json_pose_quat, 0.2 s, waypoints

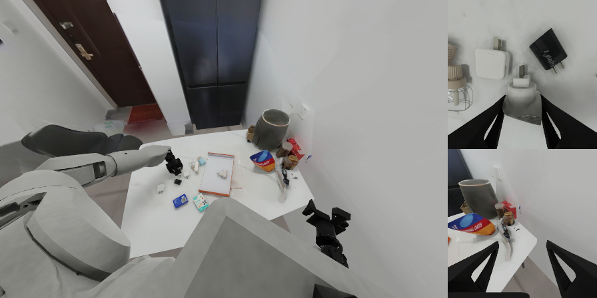R 444 -245 314, 94 -1 -34, 0 -100 2, 89. L 309 586 23, -7 -16 -98, -90 43 0, 55. Base. Head 31 55. Camera 121 80 909, 50 29 -82, 51 -86 2
{"right": {"position": [0.444, -0.245, 0.314], "rotation": [0.006, 0.819, 0.004, 0.573], "gripper": 0.089}, "left": {"position": [0.309, 0.586, 0.023], "rotation": [0.073, 0.533, -0.842, 0.047], "gripper": 0.055}, "base": [0.000, 0.000, 0.000], "head": [0.546, 0.952]}

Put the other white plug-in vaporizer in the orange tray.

{"left": {"position": [0.306, 0.580, 0.029], "rotation": [0.077, 0.533, -0.841, 0.053], "gripper": 0.049}}
